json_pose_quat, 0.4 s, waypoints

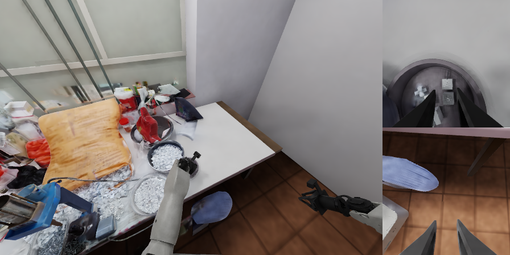R 400 -533 110, 47 27 -84, 50 -86 1, 30. L 610 66 48, 47 -28 -84, -66 -74 -12, 31. Base. Camera 159 58 833, 74 2 -67, 2 -100 -1
{"right": {"position": [0.400, -0.533, 0.110], "rotation": [0.071, -0.925, -0.251, -0.275], "gripper": 0.030}, "left": {"position": [0.610, 0.066, 0.048], "rotation": [0.044, 0.890, -0.357, 0.281], "gripper": 0.031}, "base": [0.000, 0.000, 0.000]}

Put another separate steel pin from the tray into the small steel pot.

{"right": {"rotation": [0.070, -0.925, -0.252, -0.276]}, "left": {"position": [0.583, 0.083, 0.110], "rotation": [0.044, 0.884, -0.363, 0.291], "gripper": 0.032}, "base": [0.000, 0.000, 0.001]}
